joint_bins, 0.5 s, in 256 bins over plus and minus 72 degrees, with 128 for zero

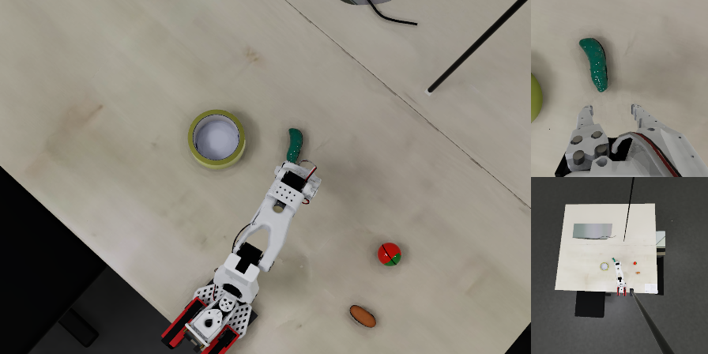R joints -14 12 7 58 99, 237 63 45, 22 5 -98, 34 -94 3, 42. Camera 36 -53 1476, 11 11 -99, 69 -72 0

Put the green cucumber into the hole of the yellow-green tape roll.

126 143 106 138 131 92
